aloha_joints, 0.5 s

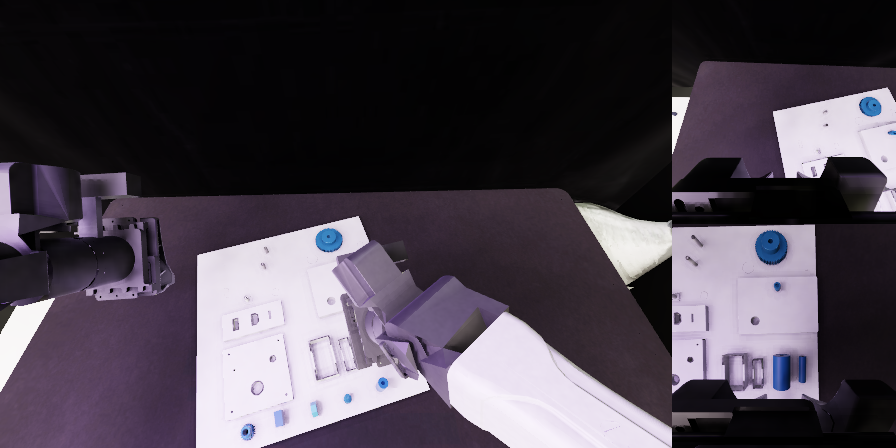R joints 33 91 66 -47 8 21, 264 -86 81, 34 6 -94, 18 -98 0, 48. L joints 0 88 79 -46 0 0, 368 250 167, 58 0 -82, -1 -100 -1, 33. Camera 166 -20 565, 58 -2 -81, -7 -100 -3
[-0.003, 1.539, 1.381, -0.799, -0.002, 0.007, 0.44, 0.579, 1.580, 1.158, -0.820, 0.134, 0.371, 0.65]

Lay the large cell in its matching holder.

[-0.003, 1.539, 1.381, -0.799, -0.002, 0.007, 0.44, 0.574, 1.630, 1.163, -0.773, 0.131, 0.366, 0.66]
